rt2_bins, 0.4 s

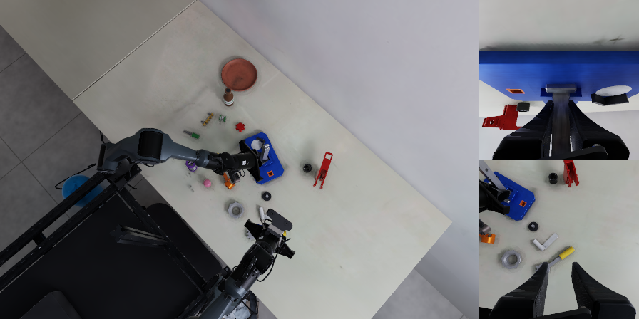R 237 -265 221, 45 9 -89, 20 -98 0, 29. L 413 -47 43, 66 -24 -71, 34 94 0, 18. Camera 105 -255 1337, 18 20 -96, 73 -68 0

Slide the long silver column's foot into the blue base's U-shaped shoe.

0 128 128 128 128 128 128 182 129 127 128 128 128 128 255
